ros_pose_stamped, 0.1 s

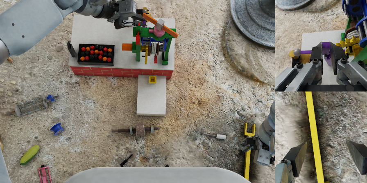R 158 -379 81, -37 11 -92, 25 97 1, 63. L 589 -13 270, 6 -73 -68, -99 4 -14, 12. Camera 104 12 1201, 26 0 -97, -1 -100 0
right_pose: {position: {x: 0.1578, y: -0.3788, z: 0.0814}, orientation: {x: -0.124, y: -0.973, z: -0.032, w: 0.193}}
right_gripper: {position: 0.0634}
left_pose: {position: {x: 0.5891, y: -0.0134, z: 0.2700}, orientation: {x: 0.612, y: -0.681, z: 0.321, w: 0.243}}
left_gripper: {position: 0.0118}

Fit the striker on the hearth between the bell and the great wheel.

right_pose: {position: {x: 0.1407, y: -0.3867, z: 0.0765}, orientation: {x: -0.108, y: -0.973, z: -0.023, w: 0.205}}
right_gripper: {position: 0.0642}
left_pose: {position: {x: 0.5891, y: -0.0134, z: 0.2699}, orientation: {x: 0.613, y: -0.681, z: 0.321, w: 0.243}}
left_gripper: {position: 0.0000}
